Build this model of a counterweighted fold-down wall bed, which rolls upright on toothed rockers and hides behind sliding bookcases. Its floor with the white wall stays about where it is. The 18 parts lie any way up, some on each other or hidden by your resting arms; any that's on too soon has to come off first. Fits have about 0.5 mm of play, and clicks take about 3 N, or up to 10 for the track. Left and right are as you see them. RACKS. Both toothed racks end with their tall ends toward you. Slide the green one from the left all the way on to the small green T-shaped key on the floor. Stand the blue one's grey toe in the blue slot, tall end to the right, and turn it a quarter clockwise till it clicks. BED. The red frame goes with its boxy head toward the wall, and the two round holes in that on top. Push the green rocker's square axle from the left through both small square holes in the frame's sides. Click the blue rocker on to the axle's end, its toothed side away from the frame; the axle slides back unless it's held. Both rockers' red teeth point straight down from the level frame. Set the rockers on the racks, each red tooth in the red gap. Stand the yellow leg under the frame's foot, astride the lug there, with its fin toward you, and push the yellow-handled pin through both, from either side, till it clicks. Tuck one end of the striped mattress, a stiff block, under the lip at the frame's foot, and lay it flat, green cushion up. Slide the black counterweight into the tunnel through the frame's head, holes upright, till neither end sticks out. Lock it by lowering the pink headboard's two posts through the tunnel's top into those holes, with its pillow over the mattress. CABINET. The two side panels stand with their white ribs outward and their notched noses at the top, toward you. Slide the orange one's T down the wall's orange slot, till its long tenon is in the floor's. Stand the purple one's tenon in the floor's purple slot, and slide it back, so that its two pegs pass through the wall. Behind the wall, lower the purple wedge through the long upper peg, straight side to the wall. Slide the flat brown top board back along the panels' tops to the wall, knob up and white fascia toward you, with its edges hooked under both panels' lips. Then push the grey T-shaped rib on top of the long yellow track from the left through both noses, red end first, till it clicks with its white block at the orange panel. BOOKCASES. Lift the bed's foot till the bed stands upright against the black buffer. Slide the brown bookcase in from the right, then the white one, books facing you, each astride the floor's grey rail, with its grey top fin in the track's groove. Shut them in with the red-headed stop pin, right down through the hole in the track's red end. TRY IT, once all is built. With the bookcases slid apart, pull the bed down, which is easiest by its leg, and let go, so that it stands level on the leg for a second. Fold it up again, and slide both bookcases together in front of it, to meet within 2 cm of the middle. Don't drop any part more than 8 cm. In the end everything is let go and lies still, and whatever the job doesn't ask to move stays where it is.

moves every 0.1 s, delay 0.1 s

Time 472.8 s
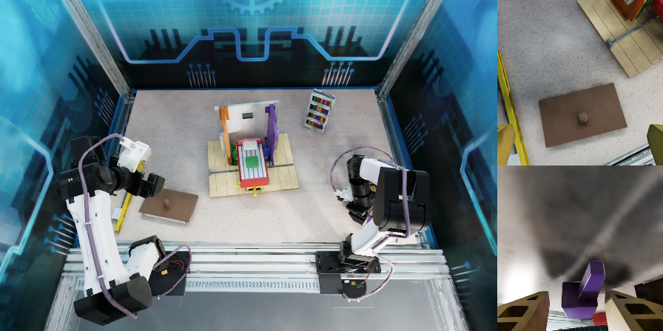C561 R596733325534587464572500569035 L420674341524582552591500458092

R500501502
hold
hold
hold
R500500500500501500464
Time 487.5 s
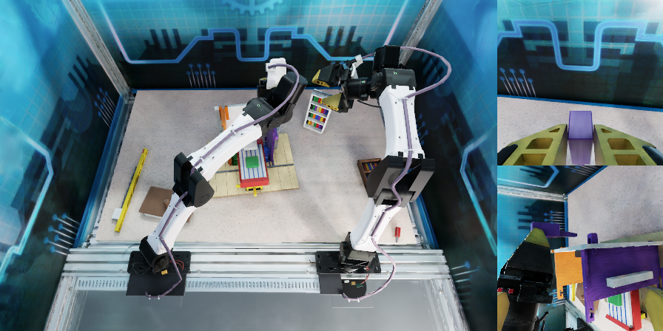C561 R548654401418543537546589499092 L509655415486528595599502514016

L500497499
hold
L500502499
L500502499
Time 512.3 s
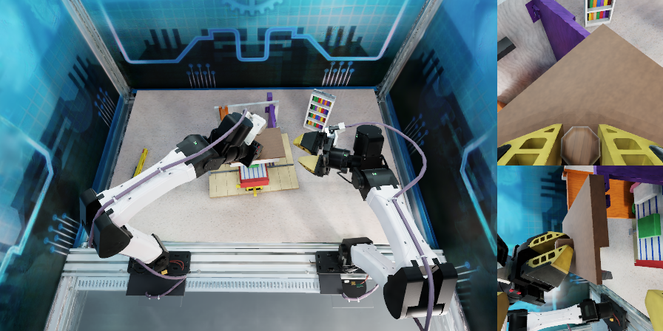C561 R529665354410523538525597500092 L498670364543569559579502439022

L500502498
hold
hold
hold
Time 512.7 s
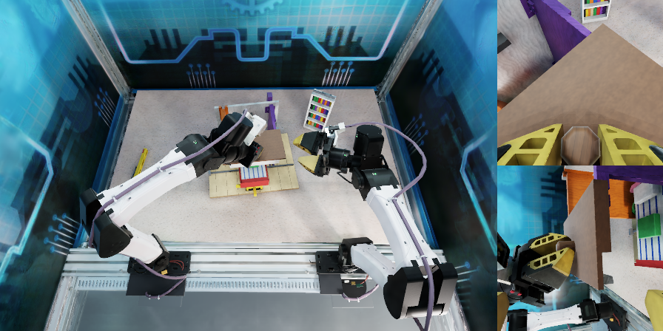C561 R529665354410523538525597500092 L498671364544570557579501438022

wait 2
L500499505
L500499509501501499490
L500500513
L500501513
L502499511
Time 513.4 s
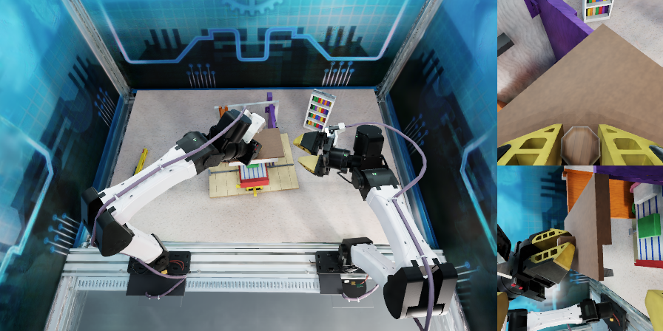C561 R529665354410523538525597500092 L497672366544570556579501438022

L502499511
L502499511
L502500511
L501500511501500499490
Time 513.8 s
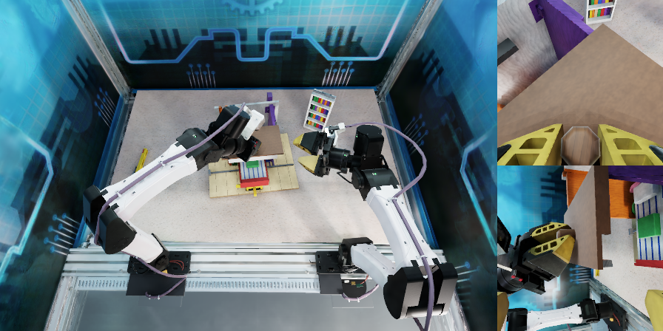C561 R529665354410523538525597500092 L497672369544570556578500438022

L501500511501499500490
L501500510
L501500506
L500500503
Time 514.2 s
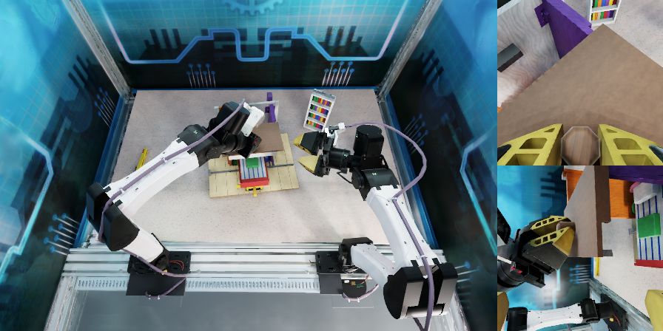C561 R529665354410523538525597500092 L497672371544570556579500439022

L500500502
L500500502
L500501502
L501501502
L501501502
L501500502
L501500502
hold
L501500503
L501501506
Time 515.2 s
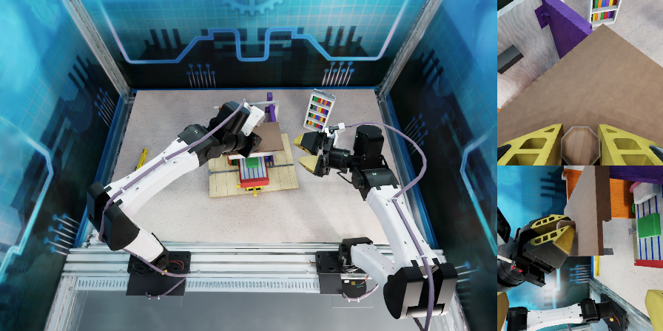C561 R529665354410523538525597500092 L497672372544570556579501438022

L500500508
L499500509
L499500509
L499500509
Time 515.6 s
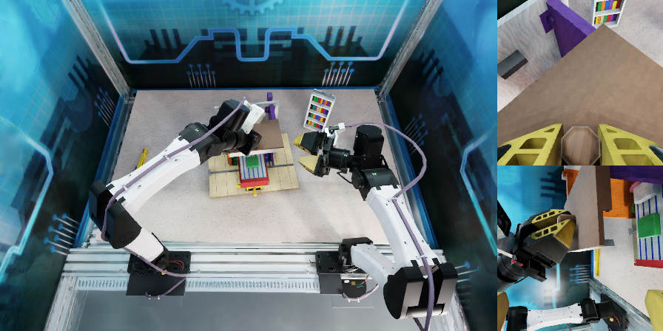C561 R529665354410523538525597500092 L497672374543569557579501439022

L499500507
L499500506
L499500507
L499500505
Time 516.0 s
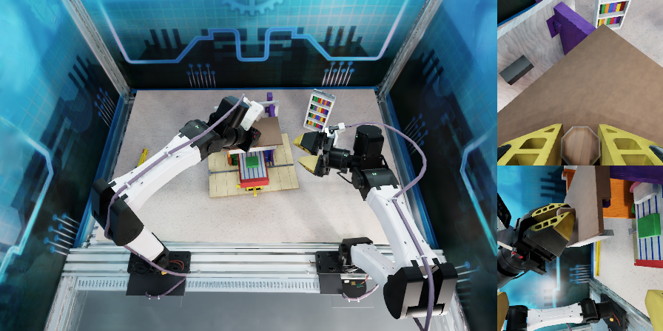C561 R529665354410523538525597500092 L497672377543569558579501439022

L499501502
hold
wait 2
L500501503
L500501506499502500490
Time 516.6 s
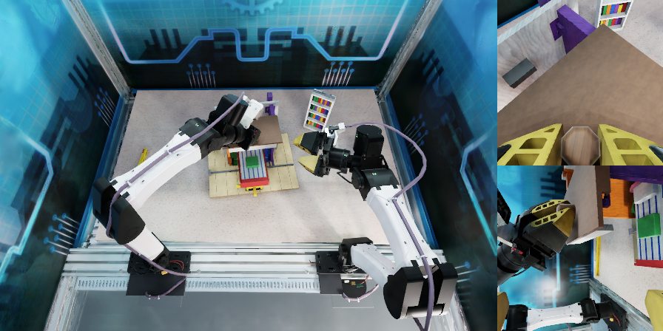C561 R529665354410523538525597500092 L496672378543569558579501439022

L499501511
L499501512
L500501508
L501501506
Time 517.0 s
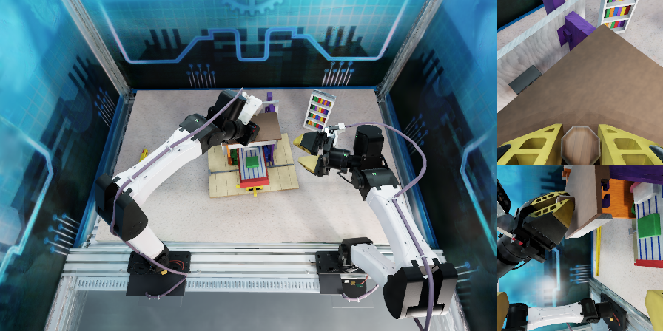C561 R529665354410523538525597500092 L496672382544569557579501439022

L500501506
L500501508
L500501505
L500501504
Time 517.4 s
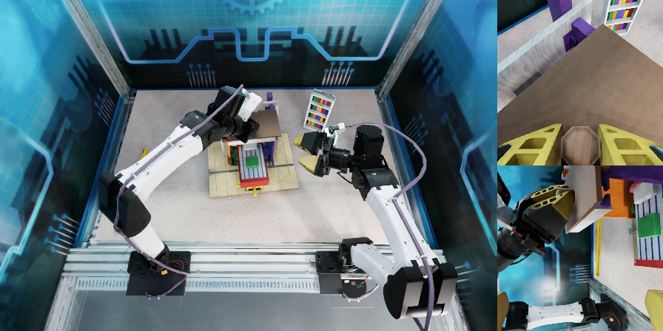C561 R529665354410523538525597500092 L496672385544569557579501438022

L499501505
L499501507
L499501505
L499501502
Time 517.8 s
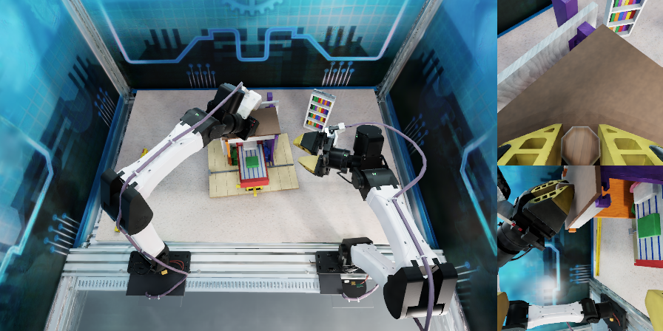C561 R529665354410523538525597499092 L496672387544569557579501438022

L500501499
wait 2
L500501498
L500501498
L500501498
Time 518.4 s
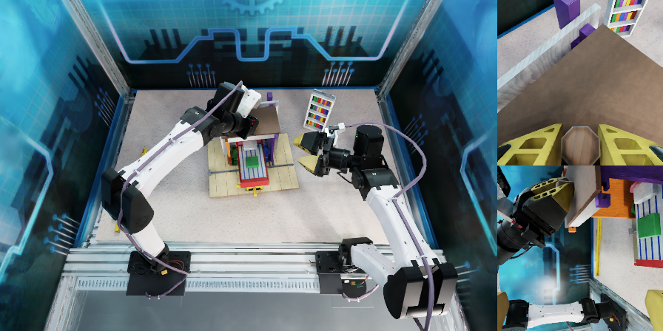C561 R529665354410523538525597499092 L495672387544569557579501438022

L500501498
L500501498
L500501498
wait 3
L500501502
L500501505
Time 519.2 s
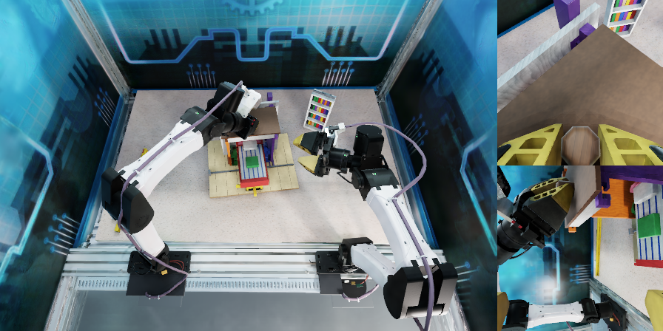C561 R529665354410523538525597499092 L495672387544569557578501438022

L499501508
L499502510
L499502511
L499502514
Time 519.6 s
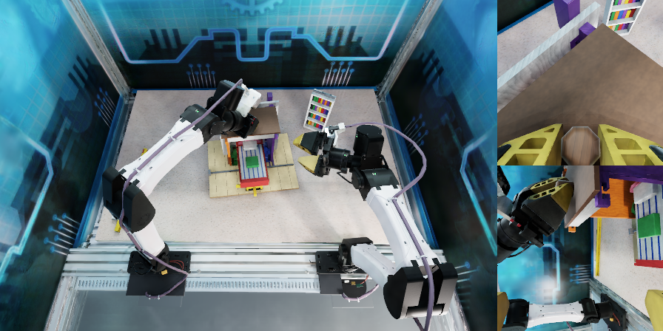C561 R529665354410523538525597499092 L495672387544571555578500438022

L498501517
L498501518
L498501518503498499490
L498501518504498499490
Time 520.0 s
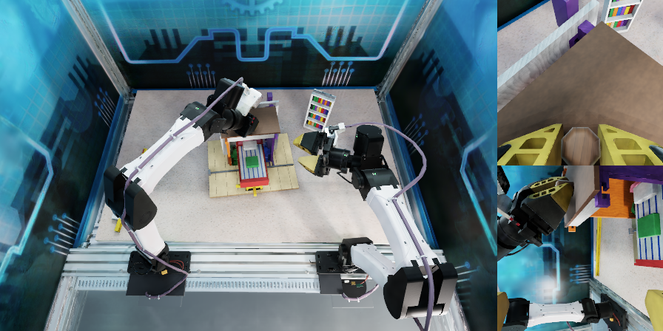C561 R529665354410523538525597499092 L495672387544572553577499437022

L499501517504498499490
L499501517504498499490
L498501517504498499490
L498501517504498499490
L499501517504497499490
L499501515504497499490
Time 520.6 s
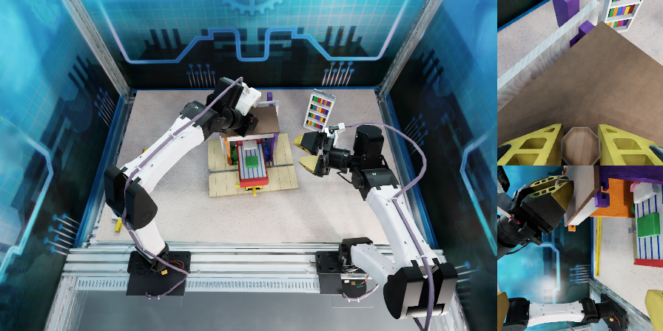C561 R529665354410523538525597499092 L495672390545571554577500436022

L501501503
hold
hold
hold
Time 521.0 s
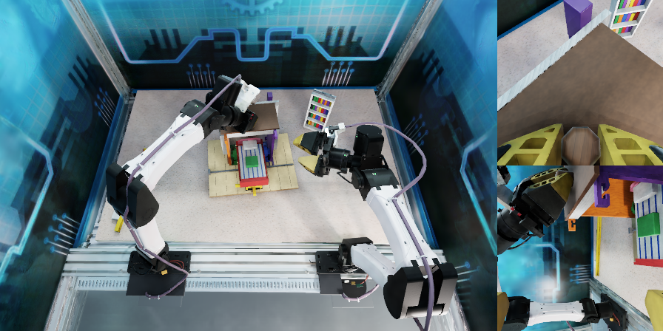C561 R529665354410523538525597499092 L495672391545570555578500437022

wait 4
L500501501501499500514
L500501501501499500510
L500501501501499500508
L499501495
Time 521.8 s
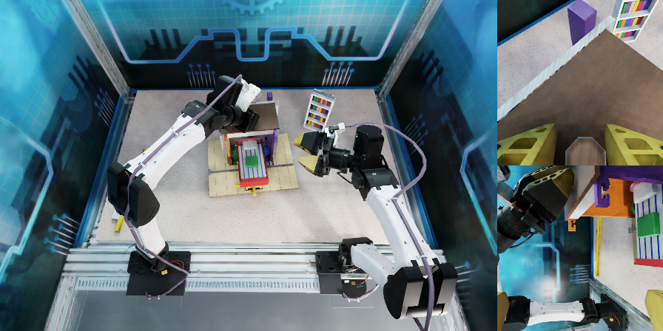C561 R529665354410523538525597499092 L495672394545568558578501438032

L498501492
L498501491497501501500
L498501491497501501500
L498501492497501501500
L497501492
L497501493
L497501493
L497501493
L497501493
L498501495
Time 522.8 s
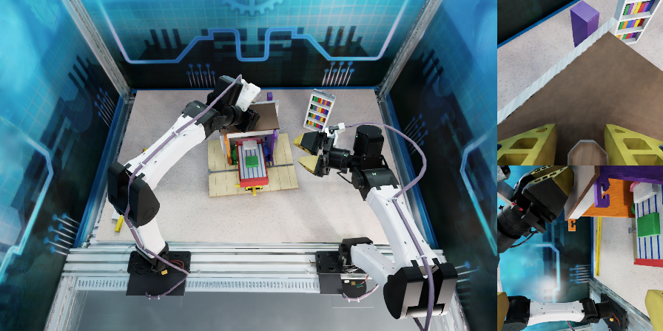C561 R529665354410523538525597499092 L495672394544568558579501438031

L499501497
hold
hold
hold
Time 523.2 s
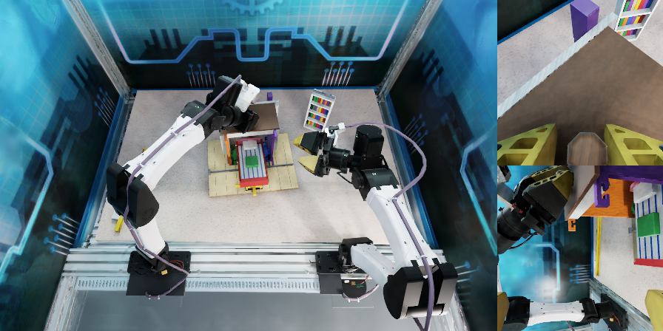C561 R529665354410523538525597499092 L494672393544569557579501438031

R510502505506503493500 L497497494499501500500
R521505510512507485500 L494493490498501500500
R538507513521510471500 L491488486
R554506516528512460500 L490484485499501500500
R566506507530508448500 L489475484501502499500
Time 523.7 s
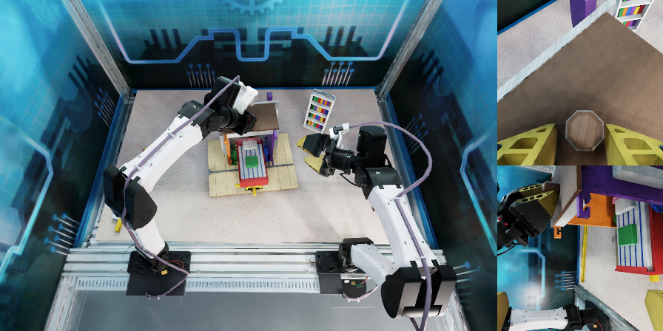C561 R535668357417532545538592505092 L492672389542573554579501438031

R572512494528503439500 L489466483503503497500
R570515476520495435500 L477467491505503497500
R567516463513489433500 L465470501506502497500
R557514454505483439500 L446482508506499499508
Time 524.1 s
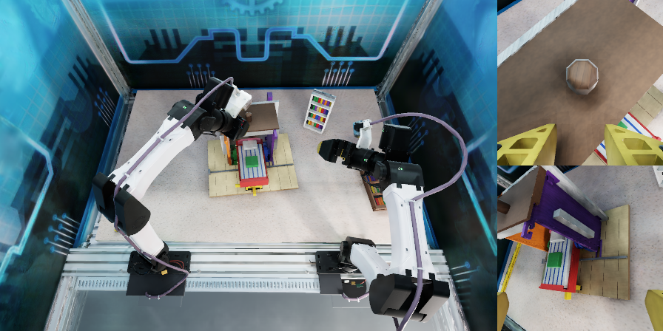C561 R556670357444556561580557521092 L485669382540577550578500438031

R550513449499480444500 L433497509503498501508
R536510453496482457500 L427510502501499502511
R526506459495484467500 L426513498500500502507
R516502471496489479500 L431512491501501500509
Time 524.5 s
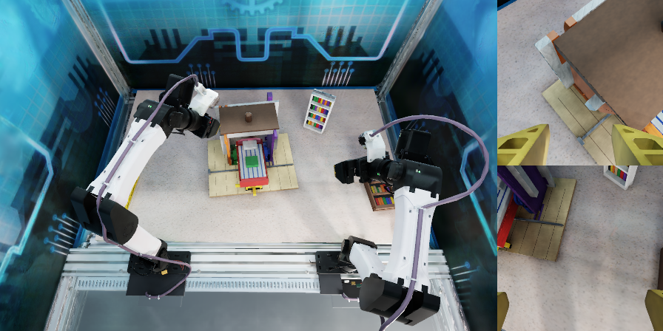C561 R569673346468576556593514534092 L459671383533580550583500445043

R510499482498493486500 L436510486503502499506
R506497489500496492500 L439511477503501498510
R504495493501498494500 L439514472503501497508
R504494494501499495500 L444515466504500496511
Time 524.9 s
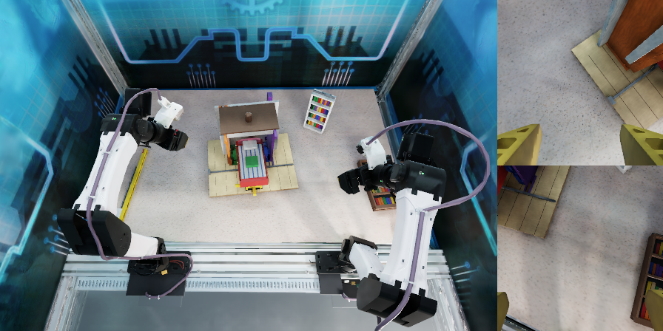C561 R572675341473581551591505541092 L433679375528584547588497452055

R503494495501500496500 L449517463505500495507
R502494496501500497500 L457520454507499494500
R502496498 L460521449509498493500
R501499499 L467527445513495493500
